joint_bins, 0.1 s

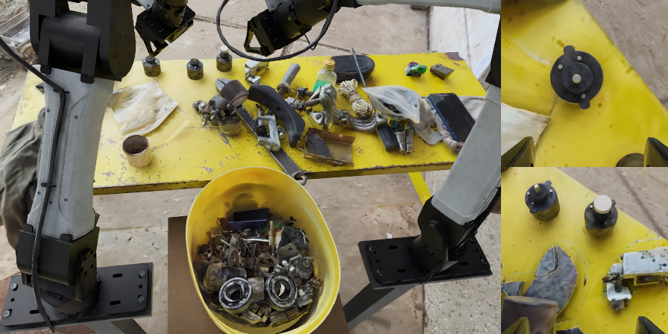R joints 28 101 77 -26 -7 -7, 409 -39 150, 51 41 -76, 61 -79 -2, 51. L joints -21 135 124 -69 -21 -70, 487 157 91, 28 28 -92, 77 -64 4, 54. Camera -174 80 567, 56 -13 -82, -13 -99 6

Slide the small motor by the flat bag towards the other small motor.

128 128 128 128 128 128 135 128 128 129 128 128 128 140
